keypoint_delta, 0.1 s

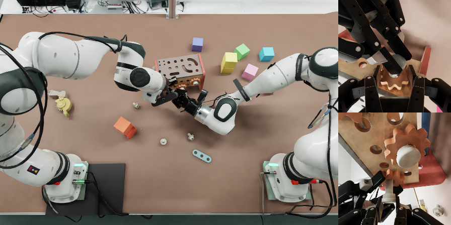R -3 916 450, -82 -4 56, -18 97 -18, 25. L -5 923 487, 28 88 37, -90 38 -23, 51. Camera 1040, 0 94 35, 100 0 0

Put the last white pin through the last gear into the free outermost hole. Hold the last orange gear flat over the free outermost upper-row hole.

R499500503495526494504478503 L500500500536485510463516491
